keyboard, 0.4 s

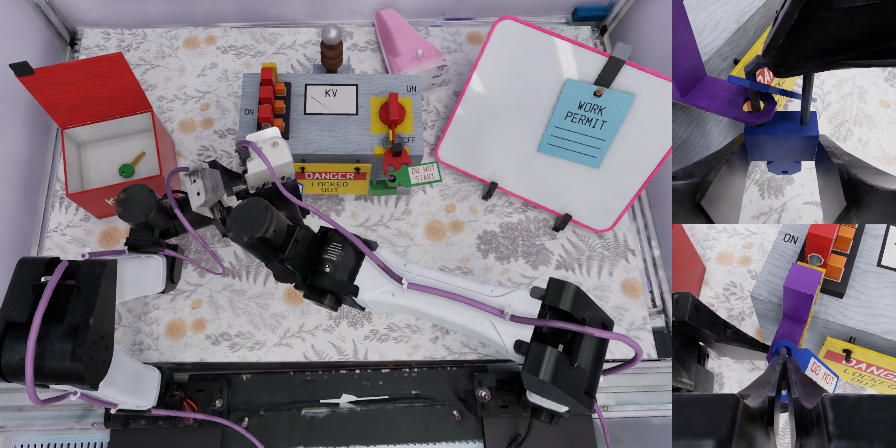R -102 678 291, -31 34 89, 94 0 33, 5. L -107 752 292, 94 -1 33, 33 -1 -94, 42. Camera 893, 0 95 31, 100 0 0

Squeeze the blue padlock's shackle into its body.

R> a1 f7 x5 L> r8 x12
